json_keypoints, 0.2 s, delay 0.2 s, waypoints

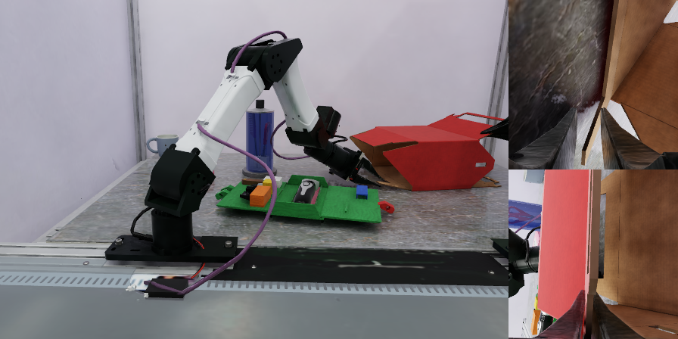R 410 -384 140, 70 68 -22, 7 -37 -92, 2. L 394 -117 15, 24 -83 -50, 14 -48 87, 14. Camera -551 157 300, 96 4 -26, 4 -100 0
{"right": {"points": [325.9, -465.8, 166.2, 409.2, -380.2, 150.2, 410.8, -388.6, 129.5]}, "left": {"points": [365.7, -17.4, 74.8, 396.7, -125.5, 29.6, 391.8, -109.4, 0.4]}}

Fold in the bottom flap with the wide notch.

{"right": {"points": [330.3, -465.7, 166.4, 413.6, -380.6, 149.0, 415.1, -388.1, 130.5]}, "left": {"points": [363.5, -18.7, 82.6, 389.0, -130.9, 44.2, 385.9, -115.2, 12.6]}}
